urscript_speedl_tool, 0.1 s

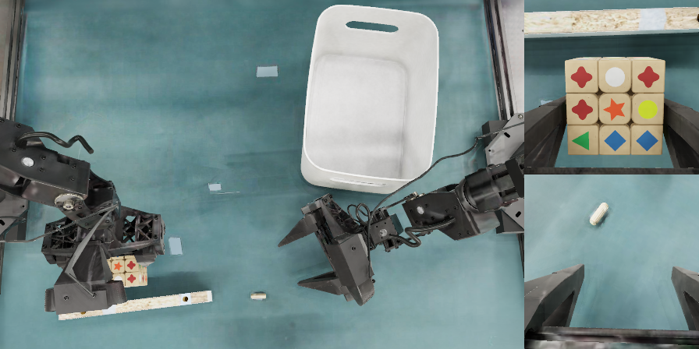R 40 765 34, -81 49 -31, -45 -19 87, 61. L -211 721 34, 1 93 -38, -100 -2 -9, 56. Camera 810, -1 97 22, 100 1 0

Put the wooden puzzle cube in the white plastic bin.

speedl(in_tool([0.000, 0.000, 0.000, 0.00, 0.00, 0.00]), a=5) # right
rq_move(0) # right
speedl(in_tool([-0.005, -0.002, -0.001, 0.00, 0.00, 0.00]), a=5) # left
rq_move(88) # left
